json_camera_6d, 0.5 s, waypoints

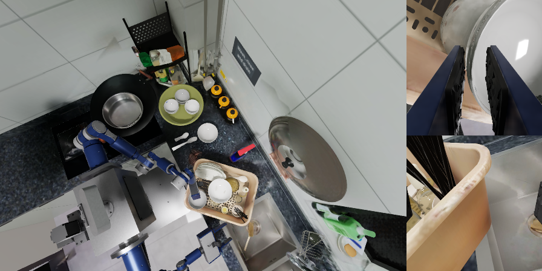R 139 568 1072, 83 -32 45, 34 94 4, 86. L -46 338 1122, 8 53 84, 26 80 -54, 13. Camera 1353, 0 -26 -97
{"right": {"position": [0.139, 0.568, 1.072], "rotation": [0.437, -0.125, -0.891, 0.344, 0.938, 0.036], "gripper": 0.086}, "left": {"position": [-0.046, 0.338, 1.122], "rotation": [0.962, -0.264, 0.072, 0.261, 0.803, -0.535], "gripper": 0.013}}

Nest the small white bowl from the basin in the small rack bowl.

{"right": {"position": [0.138, 0.568, 1.072], "rotation": [0.440, -0.122, -0.889, 0.342, 0.939, 0.041], "gripper": 0.086}, "left": {"position": [-0.048, 0.327, 1.104], "rotation": [0.961, -0.264, 0.079, 0.266, 0.808, -0.527], "gripper": 0.023}}
